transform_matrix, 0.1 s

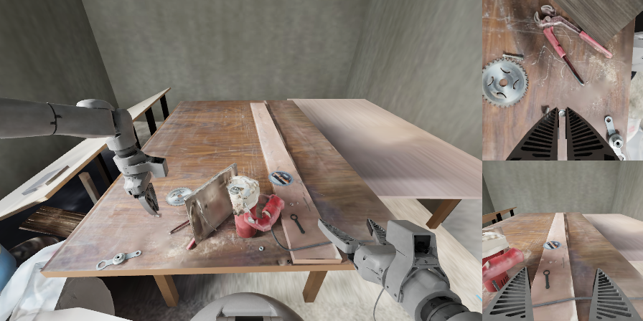R 220 -247 190, 93 3 -36, 2 -100 -3, 119. L 379 337 73, -1 -9 -100, -99 -12 2, 12. Base. Camera -116 26 603, 84 0 -54, -1 -100 0
right matrix: 0.360 0.019 0.933 0.220 -0.022 -0.999 0.029 -0.247 0.933 -0.031 -0.360 0.190; gripper: 0.119
left matrix: 0.120 -0.993 -0.012 0.379 -0.989 -0.118 -0.089 0.337 0.087 0.022 -0.996 0.073; gripper: 0.012
base: 0.000 0.000 0.000

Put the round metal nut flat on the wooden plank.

right matrix: 0.361 0.019 0.932 0.220 -0.022 -0.999 0.029 -0.247 0.932 -0.031 -0.360 0.190
left matrix: 0.122 -0.993 -0.012 0.378 -0.989 -0.120 -0.088 0.337 0.086 0.023 -0.996 0.073; gripper: 0.008
base: 0.009 -0.002 0.000
